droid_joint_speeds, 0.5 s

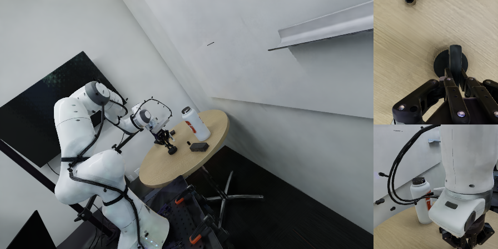R joints 66 37 2 -103 -1 140 -47, 601 -238 66, -2 1 -100, -43 90 1, 17. Camera -626 -282 546, 93 -11 -34, -30 -78 -56

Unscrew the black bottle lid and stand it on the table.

[0.00, 0.00, 0.00, 0.00, -0.01, -0.01, 0.01, 1.00]
